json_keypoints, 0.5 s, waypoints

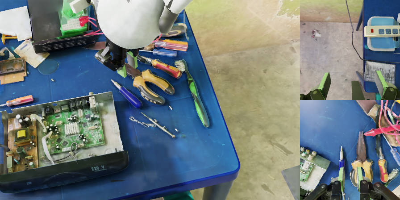R 380 -130 73, -1 0 -100, 49 -87 0, 27. L 350 530 400, 47 -2 -88, 0 -100 3, 87. Camera -109 -53 709, 52 -14 -85, -27 -96 -1
{"right": {"points": [381.0, -129.7, 192.5, 368.5, -109.8, 72.5, 391.8, -150.9, 72.5]}, "left": {"points": [293.3, 532.6, 505.6, 349.8, 476.3, 401.1, 349.7, 583.7, 398.3]}}

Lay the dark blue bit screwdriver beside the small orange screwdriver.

{"right": {"points": [340.8, -123.6, 176.4, 330.4, -101.8, 56.4, 352.1, -144.3, 56.3]}}
